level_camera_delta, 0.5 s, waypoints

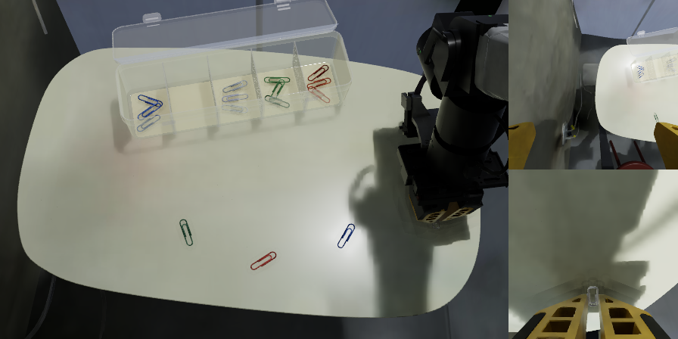R 226 686 225, 5 95 -30, 99 -1 12, 7. L -263 385 262, 0 88 48, 100 0 0, 94. Camera 704, 2 93 37, 100 -2 0

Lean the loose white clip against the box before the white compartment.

R410464521572496512497 L500500500
